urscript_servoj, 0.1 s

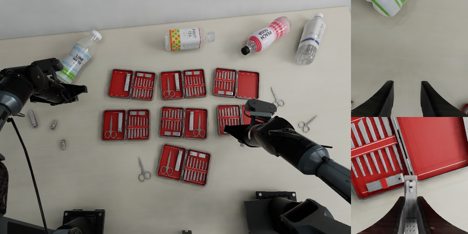R joints 23 88 -37 -9 39 52, 231 -232 61, 14 -7 -99, -37 -93 2, 13. L joints 10 116 -79 2 50 -4, 414 336 64, 15 3 -99, 11 -99 -1, 28. Camera 156 -4 702, 24 -1 -97, -9 -100 -1
servoj([0.4035, 1.5274, -0.6480, -0.1648, 0.6866, 0.9073]) # right
rq_move(223) # right
servoj([0.1664, 2.0318, -1.3761, 0.0317, 0.8664, -0.0640]) # left
rq_move(184) # left

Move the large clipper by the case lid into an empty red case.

servoj([0.3210, 1.5582, -0.7053, -0.1267, 0.6829, 0.7004]) # right
rq_move(255) # right
servoj([0.2787, 1.9908, -1.3129, 0.0079, 0.8274, 0.0001]) # left
rq_move(185) # left
